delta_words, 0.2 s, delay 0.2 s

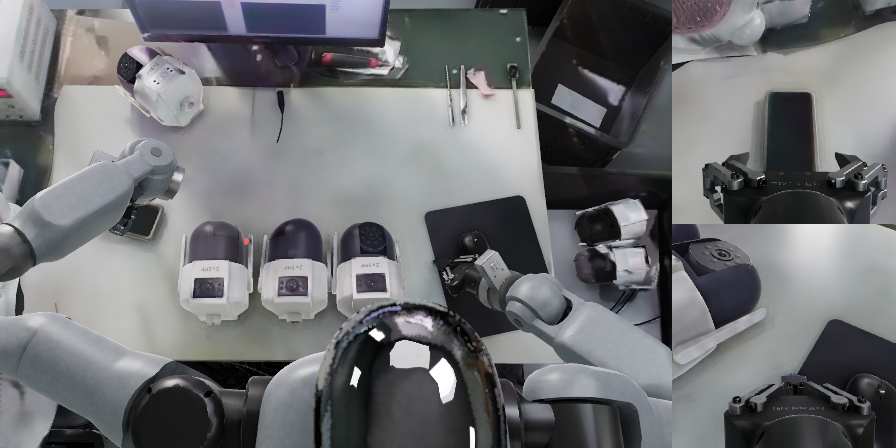R 209 1279 349, -43 77 47, 74 1 67, 0. L -432 1212 448, -42 90 12, 27 0 96, 102. Camera 1288, 0 95 32, 100 0 0

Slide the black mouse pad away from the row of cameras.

R right 22 down 2 away 18 tipright 1 L right 0 tipaway 0
